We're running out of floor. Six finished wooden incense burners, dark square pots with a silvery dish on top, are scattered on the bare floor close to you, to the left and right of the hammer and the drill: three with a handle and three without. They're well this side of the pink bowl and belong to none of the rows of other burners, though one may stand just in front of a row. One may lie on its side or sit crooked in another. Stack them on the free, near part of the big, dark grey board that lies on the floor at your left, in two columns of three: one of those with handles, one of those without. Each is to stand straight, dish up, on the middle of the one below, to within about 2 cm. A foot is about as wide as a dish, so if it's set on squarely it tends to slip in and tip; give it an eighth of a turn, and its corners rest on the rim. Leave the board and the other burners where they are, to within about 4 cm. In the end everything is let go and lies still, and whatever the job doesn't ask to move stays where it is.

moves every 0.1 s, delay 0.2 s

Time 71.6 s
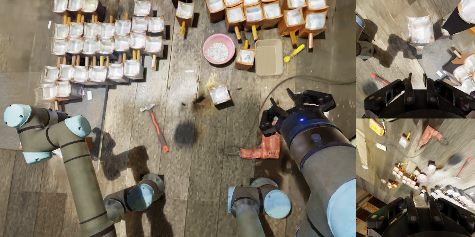C581 R543624274500582558415531457035 L360724274501600500422501563035

L614519583500514500500
L628522574500514500500
L640524561501514500500
L648525546501514500500
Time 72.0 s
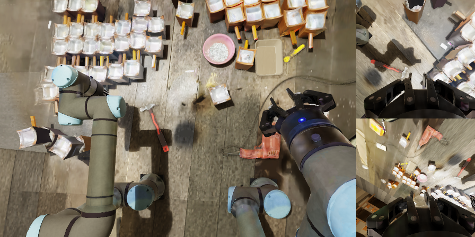C581 R543624274500582558415531457035 L400731304500600499434501575035

L596516524500509500500
L599516514500509500500
L610519506500510500500
L600517504500509500500
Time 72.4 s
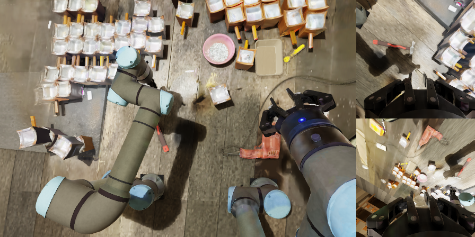C581 R543624274500582558415531457035 L440738316500600500445500583035

L593517494500508500500
L600518485500508500500
L631525473500511500500
L615523467500510500500
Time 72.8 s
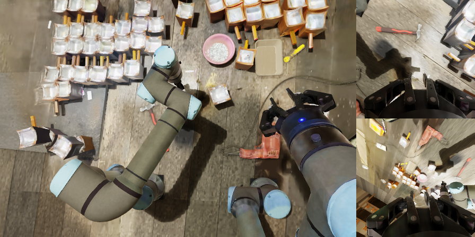C581 R543624274500582558415531457035 L481745314500600500456500590035

L597520465500509500500
L578516467501507500500
L557512473500505500500
L534507483500503500500
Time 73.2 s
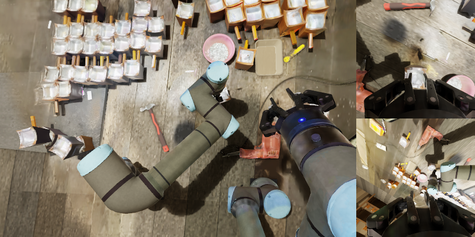C581 R543624274500582558415531457035 L520753300500600500467500594035

L515503493
L504501498
hold
hold
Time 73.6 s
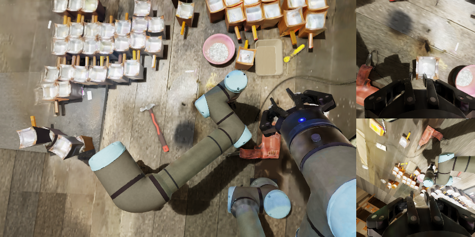C581 R543624274500582558415531457035 L526755297500600500469500595035

hold
L497504499
L494508499
L491512498
L492510499
L492511499
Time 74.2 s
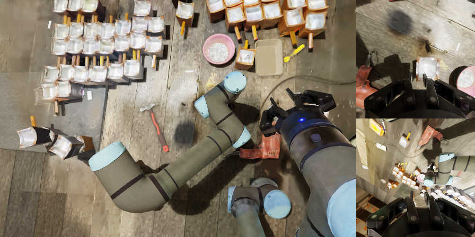C581 R543624274500582558415531457035 L524757296499600499469500595035

L493511499
L494512499
L496512499
L497513500
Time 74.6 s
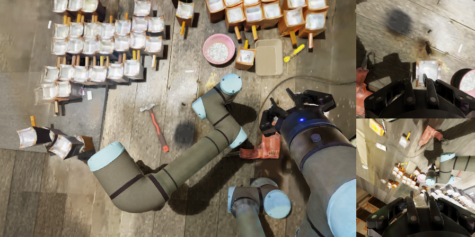C581 R543624274500582558415531457035 L522762296499600499469500595035

L498515500
L498515500
L499515500
L499512501
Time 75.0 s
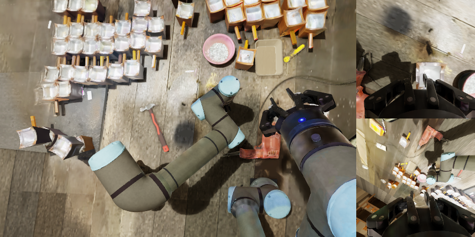C581 R543624274500582558415531457035 L521766295500600500469500595035

L499510501
L499505501500500500465
L499503500500500500465
L500501500500500500468
